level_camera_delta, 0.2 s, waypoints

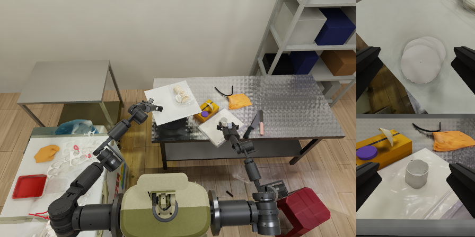R 350 1322 870, 0 49 87, 100 0 0, 77. L -155 1203 939, 28 72 64, 92 0 -40, 78. Camera 1461, 0 82 57, 100 0 0

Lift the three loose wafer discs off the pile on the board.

R500500500500500500501 L502507502500500500491
